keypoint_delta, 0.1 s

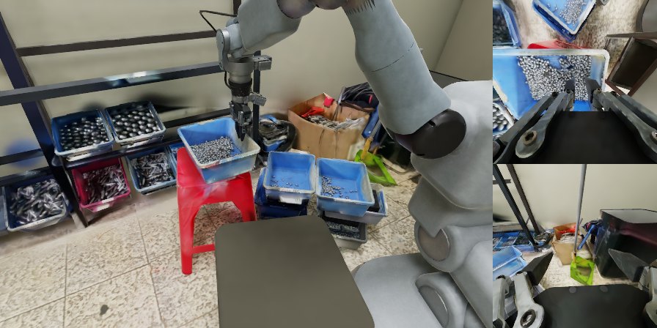R 821 461 971, -41 28 87, 91 0 42, 101. L -19 445 761, -1 100 0, 46 1 -89, 19. Camera 984, 0 59 81, 100 0 0

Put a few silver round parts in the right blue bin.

L470533475499500505502500496
